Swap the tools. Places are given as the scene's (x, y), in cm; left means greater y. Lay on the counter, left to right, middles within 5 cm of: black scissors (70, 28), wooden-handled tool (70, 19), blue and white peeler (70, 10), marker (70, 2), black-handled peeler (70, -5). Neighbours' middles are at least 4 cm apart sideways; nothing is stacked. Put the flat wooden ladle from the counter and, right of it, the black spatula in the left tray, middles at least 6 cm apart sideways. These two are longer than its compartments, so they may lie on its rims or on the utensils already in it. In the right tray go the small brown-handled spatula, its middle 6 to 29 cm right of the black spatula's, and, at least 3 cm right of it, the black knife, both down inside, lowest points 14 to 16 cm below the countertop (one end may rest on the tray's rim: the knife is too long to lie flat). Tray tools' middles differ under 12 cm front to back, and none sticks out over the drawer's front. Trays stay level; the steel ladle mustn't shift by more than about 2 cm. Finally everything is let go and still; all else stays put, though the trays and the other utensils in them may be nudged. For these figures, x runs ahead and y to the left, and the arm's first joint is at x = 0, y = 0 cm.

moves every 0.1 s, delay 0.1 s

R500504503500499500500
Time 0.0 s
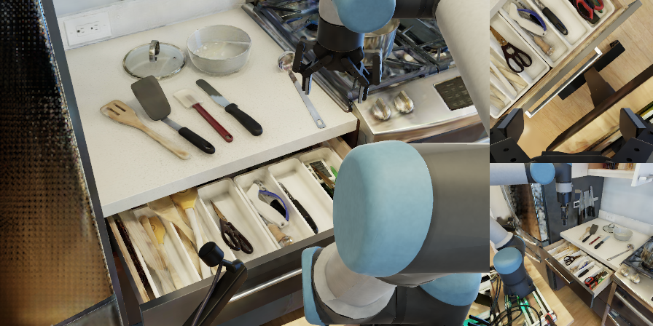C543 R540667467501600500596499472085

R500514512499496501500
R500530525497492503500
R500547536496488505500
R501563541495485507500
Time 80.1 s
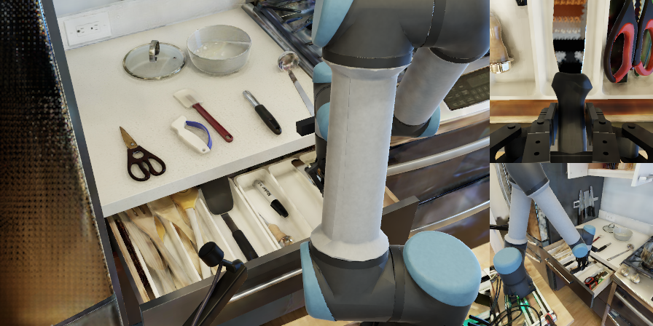C543 R551752491509598482590500543024

R492506514
R492505514
R492506513
R492506513
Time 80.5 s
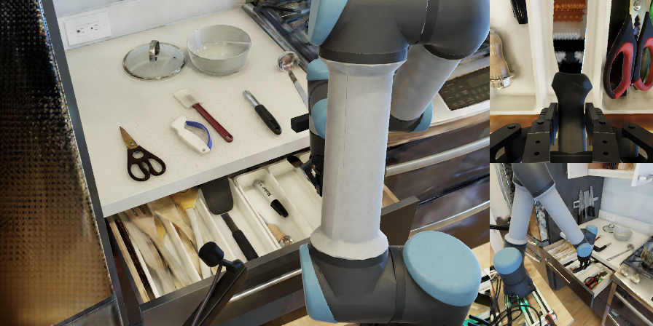C543 R548753496509598482590500543024

R492506513
R492507513
R492508513
R493510511502500501490
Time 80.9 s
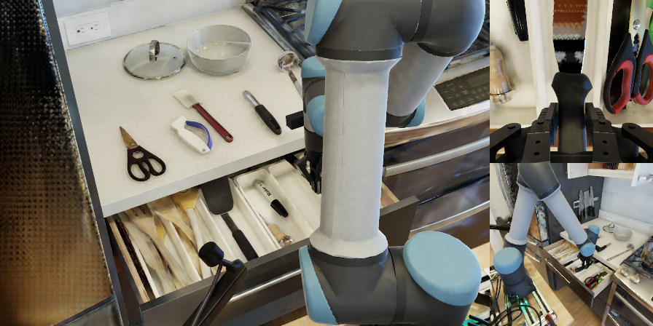C543 R546756500509598482590500543024

R494512511504500502490
R495514508506500503490
R496515506506500503490
R497516503506500504490
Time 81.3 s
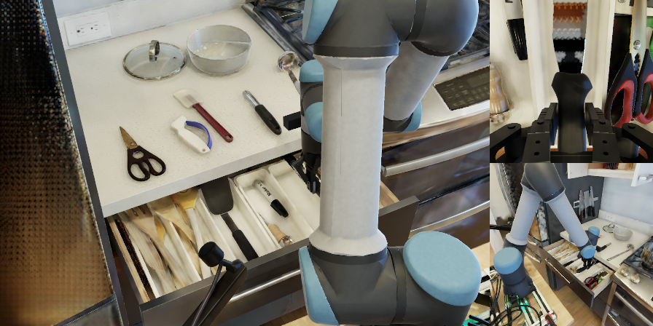C543 R544760504506599489590499543024

R498517502507500504490
R498517501507500504490
R498517501507500504490
R499517501507500504490
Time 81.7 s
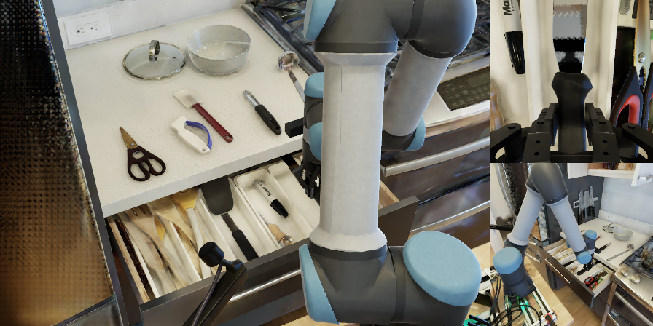C543 R543765505501600498590500543024

R499518500507500504490
R499518500506500503490
R499518500506500503490
R500517500505500503490
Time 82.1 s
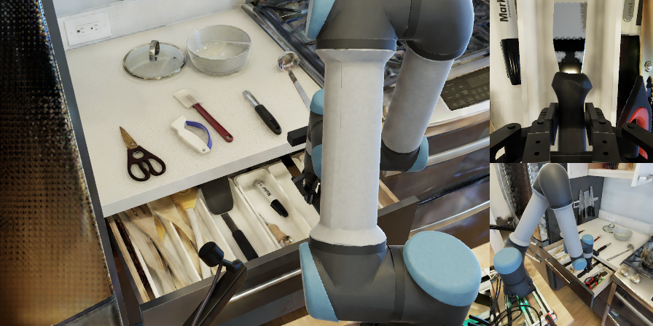C543 R543771506497600507590499543024

R500517499505500503490
R500517500504500503490
R500518499505500503490
R500512499503500502490
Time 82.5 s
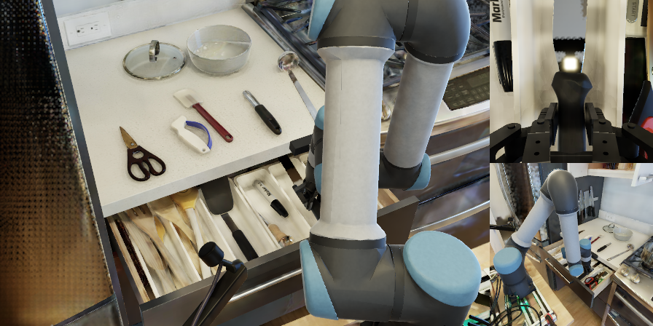C543 R543777506494599514590500543024

R499506498
hold
hold
R500501500499500500514
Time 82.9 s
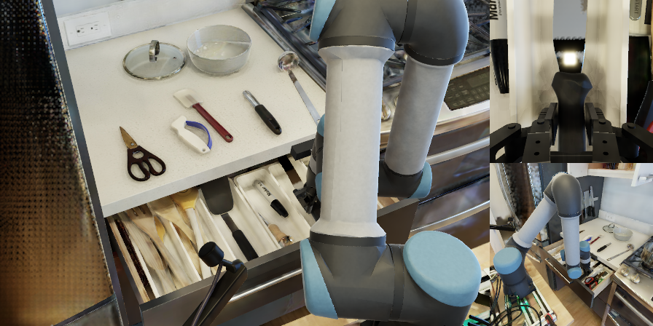C543 R543778506493599515590500543024

R500501500499500500509
R499501500500500500509
hold
hold
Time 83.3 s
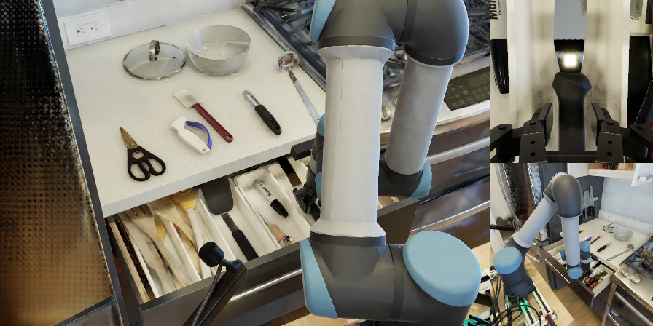C543 R543778506493599515590500543033

hold
hold
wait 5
R500489500
R500479500
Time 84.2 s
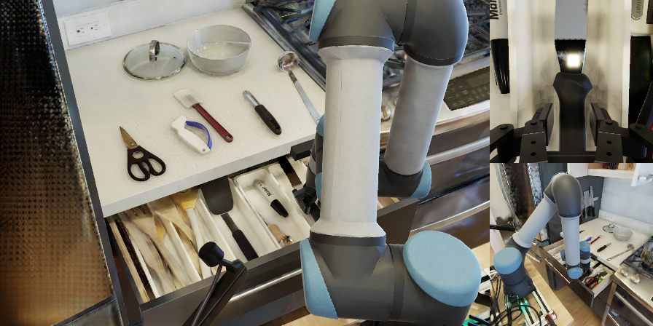C543 R543778506493599515590500543033

R500466500
R500461500
R500464500500500500494
R500471500500500500494
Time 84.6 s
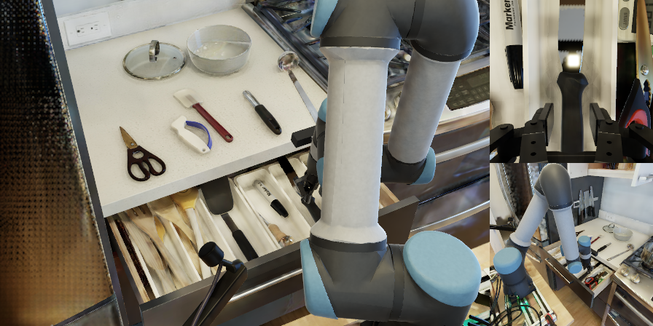C543 R543765506493599515590500543033

R500485499500500500495
R500493499
hold
hold
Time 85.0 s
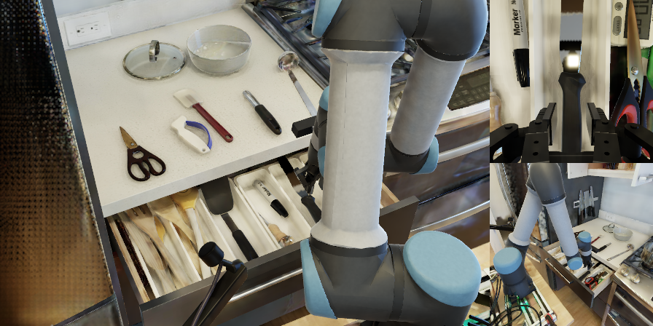C543 R543761506493599515590500543028

R494502494497500502500
R478508483491498508500
R458512470483497515500
R447511461479497519500
R449507461479499518500
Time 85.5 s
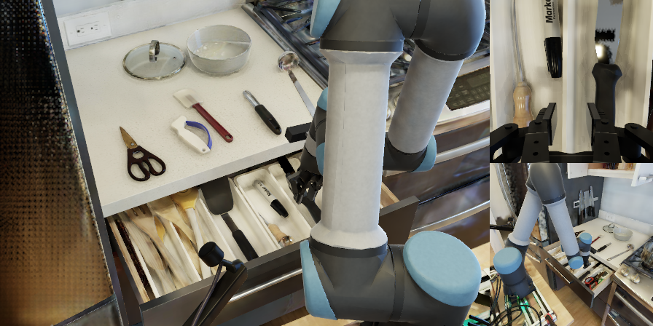C543 R531765496478597497587521544028

R464503472485500513500
R483501487493500506500
R496500498
R500500501
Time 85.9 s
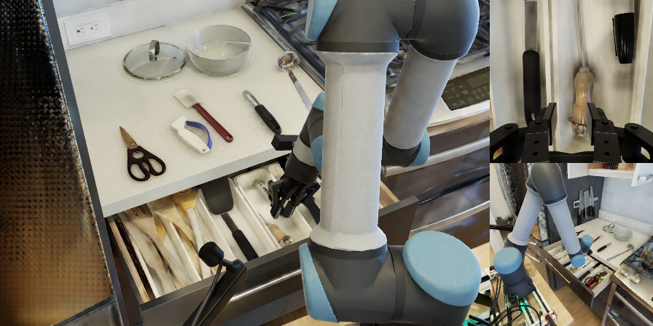C543 R522765489467593484584536540028

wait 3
R500505500
R500511500
R500515500
R500515500
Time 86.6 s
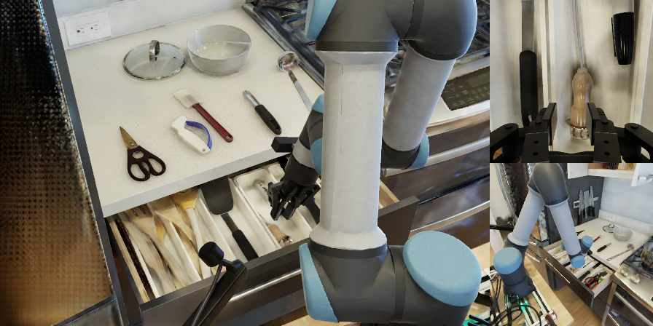C543 R522768489467593484584536540028

R500509500
R500509501
R500509501
R500510501
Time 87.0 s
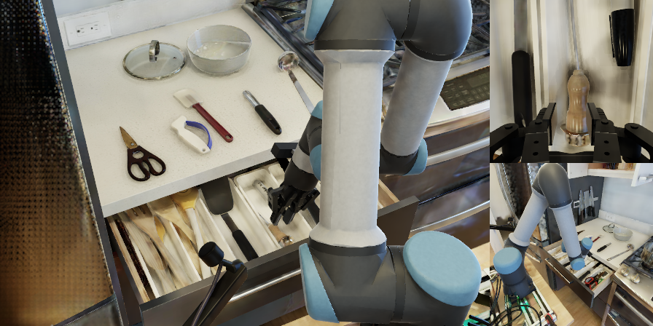C543 R522772489467593484584536540028

R499509500
R499508500
R499508500
R500507501
